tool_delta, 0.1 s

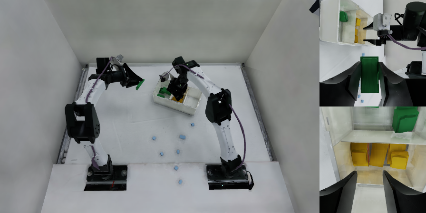R 109 873 603, -31 95 5, 34 7 94, 43. L -114 735 607, 82 37 43, 44 -90 -7, 31. Camera 963, 0 86 52, 100 0 0

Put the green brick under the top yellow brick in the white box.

R462460440496486476501 L544453502548513516469
